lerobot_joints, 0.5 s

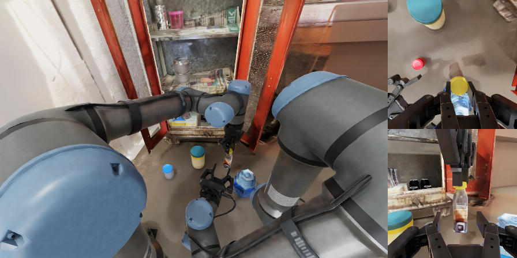R joints 18 -95 -138 -124 38 -183, 290 -65 167, 94 -33 -3, -33 -94 0, 59. L joints -122 -95 -101 -76 90 -74, 361 -99 220, -2 1 -100, 67 -75 -2, 29. Camera -112 -9 744, 75 12 -65, 11 -99 -6
{"right_j1.pos": 18.2, "right_j2.pos": -95.1, "right_j3.pos": -138.4, "right_j4.pos": -123.6, "right_j5.pos": 37.5, "right_j6.pos": -183.2, "right_grip.pos": 68, "left_j1.pos": -122.0, "left_j2.pos": -94.6, "left_j3.pos": -100.8, "left_j4.pos": -75.9, "left_j5.pos": 90.4, "left_j6.pos": -74.3, "left_grip.pos": 34}

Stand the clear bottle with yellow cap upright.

{"right_j1.pos": 18.2, "right_j2.pos": -95.1, "right_j3.pos": -138.5, "right_j4.pos": -123.5, "right_j5.pos": 37.5, "right_j6.pos": -183.2, "right_grip.pos": 68, "left_j1.pos": -121.9, "left_j2.pos": -103.0, "left_j3.pos": -104.8, "left_j4.pos": -62.3, "left_j5.pos": 90.4, "left_j6.pos": -76.2, "left_grip.pos": 0}
